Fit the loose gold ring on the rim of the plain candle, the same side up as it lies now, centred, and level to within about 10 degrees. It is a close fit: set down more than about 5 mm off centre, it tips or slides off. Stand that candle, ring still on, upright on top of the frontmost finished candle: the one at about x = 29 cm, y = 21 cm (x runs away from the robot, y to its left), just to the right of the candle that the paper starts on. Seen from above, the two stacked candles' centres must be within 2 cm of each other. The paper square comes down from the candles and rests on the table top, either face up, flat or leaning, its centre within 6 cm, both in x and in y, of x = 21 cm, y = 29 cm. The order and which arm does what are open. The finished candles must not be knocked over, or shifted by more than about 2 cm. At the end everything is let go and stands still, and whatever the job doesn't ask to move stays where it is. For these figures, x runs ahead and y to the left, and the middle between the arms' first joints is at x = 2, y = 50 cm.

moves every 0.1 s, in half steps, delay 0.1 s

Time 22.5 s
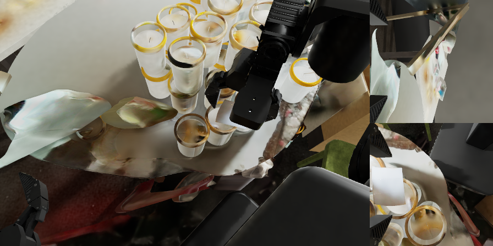C567 R531637316498600498407499537094e615573335 L408629276444527579582501558108e488658176

R506498502e495492502
Re497496501
hold
hold
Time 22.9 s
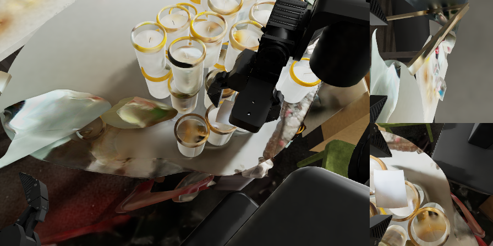C567 R532637316500600500408500539094e614571335 L408629276444527579582501558108e488658176

hold
hold
Re499470496
Re500440487
R499494508e503426480
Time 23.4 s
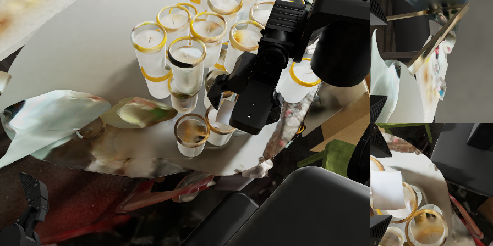C567 R532638315500600499408501538094e614568334 L408629276444527579582501558108e488658176

R500496506e502422475
R499498504e499420472
Re497416467
Re495412460
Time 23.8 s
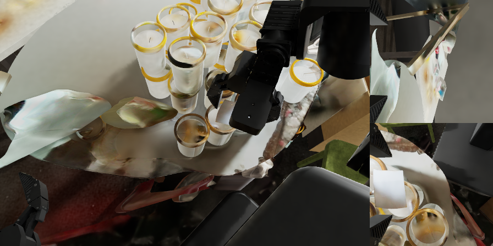C567 R532637316500600500407500537094e614556331 L408629276444527579582501558108e488658176

Re495410454
R501498503499506502500e490410450
R501496504499506502500e487412447
R501496504e484414443
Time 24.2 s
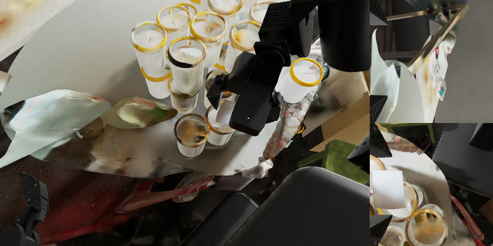C567 R532637316501600500407501537094e612543325 L408629276444527579582501558108e488658176

R499498504e479416439
hold
hold
R497498497
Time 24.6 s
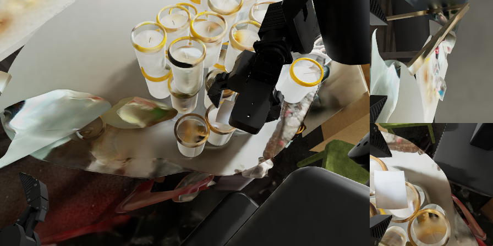C567 R532637316501600500408501538094e610533319 L408629276444527579582501558108e488658176

hold
hold
hold
hold
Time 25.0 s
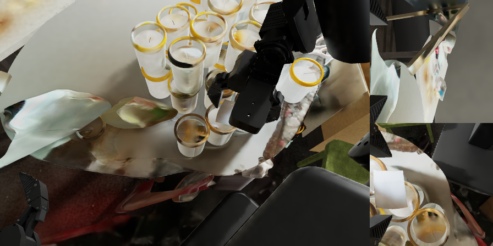C567 R532637316500600500408500539094e610531317 L408629276444527579582501558108e488658176

hold
hold
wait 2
R500512500
R500524500
